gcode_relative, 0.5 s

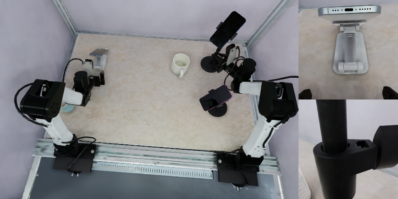R 547 -290 127, 75 65 -9, 65 -76 -7, 16. L 436 384 38, 89 1 -46, 1 -100 -2, 91. Camera -39 38 883, 36 2 -93, 7 -100 1

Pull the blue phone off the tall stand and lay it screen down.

T1 G91 G1 X41.7 Y86.4 Z101.0 A1.2 B-3.3 C2.0 S0.0
T2 G91 G1 X-2.9 Y-37.8 Z64.5 A1.2 B0.4 C-13.8 S92.0
